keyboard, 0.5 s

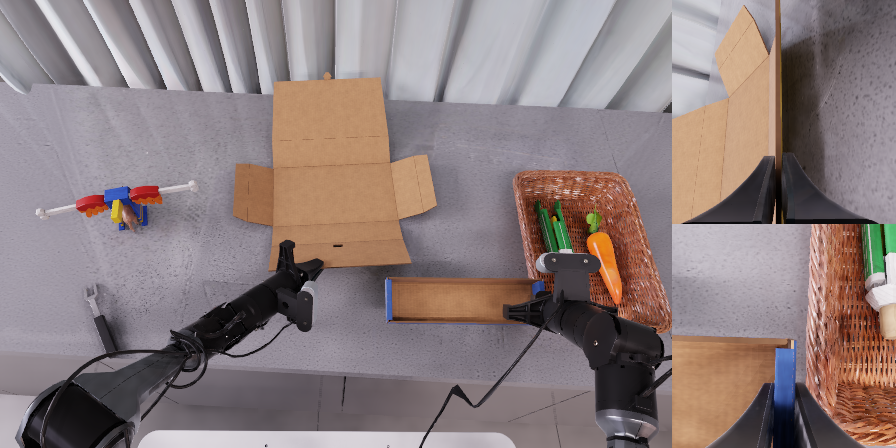R 331 722 263, 0 85 53, 100 1 -1, 8. L -32 790 356, 63 41 66, 3 84 -55, 2. Camera 854, 0 87 49, 100 0 0

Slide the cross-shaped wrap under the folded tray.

R> x8 L> a2 f3 s28 x2
